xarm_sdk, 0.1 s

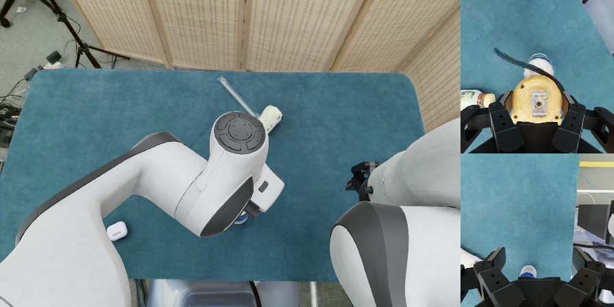R 329 -256 317, 1 -2 -100, -100 -1 -1, 85. L 389 -27 197, -1 1 -100, -80 60 1, 60. Camera 228 -19 855, 37 1 -93, 3 -100 0
right.set_servo_cartesian([329.2, -255.9, 316.7, -179.5, -1.2, -89.2])
right.set_gripper_position(849)
left.set_servo_cartesian([389.1, -26.6, 197.0, 179.5, 0.1, -126.7])
left.set_gripper_position(604)

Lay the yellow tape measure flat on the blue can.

left.set_servo_cartesian([379.0, -31.1, 186.2, 179.6, -0.2, -126.5])
left.set_gripper_position(203)
